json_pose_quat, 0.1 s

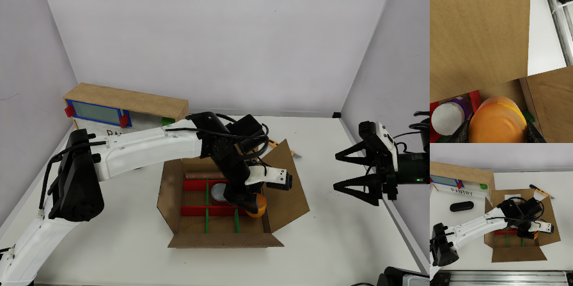R 190 -279 274, 30 85 -42, -94 33 0, 85. L 207 -119 136, -10 -49 -86, -97 23 -2, 52. Camera -183 -18 678, 74 0 -67, 2 -100 2
{"right": {"position": [0.190, -0.279, 0.274], "rotation": [0.441, -0.487, 0.688, 0.309], "gripper": 0.085}, "left": {"position": [0.207, -0.119, 0.136], "rotation": [0.198, 0.595, -0.760, 0.170], "gripper": 0.052}}

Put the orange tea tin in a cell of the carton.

{"right": {"rotation": [0.441, -0.488, 0.687, 0.309], "gripper": 0.086}, "left": {"position": [0.204, -0.121, 0.123], "rotation": [0.206, 0.604, -0.753, 0.164], "gripper": 0.036}}
